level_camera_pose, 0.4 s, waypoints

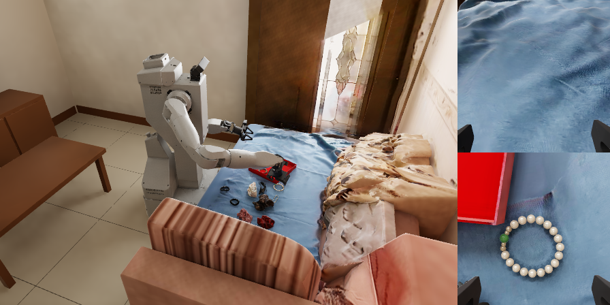R 316 1234 1477, 19 94 27, 83 -1 -56, 85. L 178 1229 2025, 93 34 -13, -15 2 -99, 89. Base. Camera 1302, 0 56 83, 100 0 0
R579808619519594527583499444085 L545807756593534487485502401089 B500500500

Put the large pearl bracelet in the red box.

R579823622520595525578500438086
